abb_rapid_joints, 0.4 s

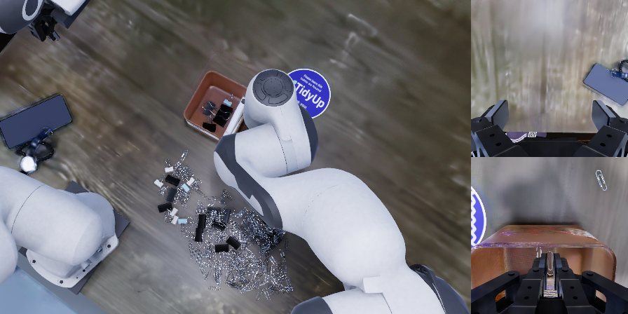R joints 22 23 22 -124 -13 144 93, 397 90 81, -3 1 -100, -99 -11 2, 7. L joints 10 -34 16 -145 11 111 63, 325 488 327, -2 2 -100, -100 -1 2, 85. Camera 156 -9 1252, 14 10 -99, 57 -82 0
T_ROB_R: MoveAbsJ [22.2,23.4,22.5,-123.5,-13.0,143.9,92.6], vmax, fine, tool0;
T_ROB_R: g_MoveTo 6.8;
T_ROB_L: MoveAbsJ [10.3,-34.3,15.7,-145.4,10.8,111.4,63.3], vmax, fine, tool0;
T_ROB_L: g_MoveTo 85.0;

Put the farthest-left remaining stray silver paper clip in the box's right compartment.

T_ROB_R: MoveAbsJ [24.7,27.2,20.1,-122.3,-16.5,146.8,95.8], vmax, fine, tool0;
T_ROB_R: g_MoveTo 0.0;
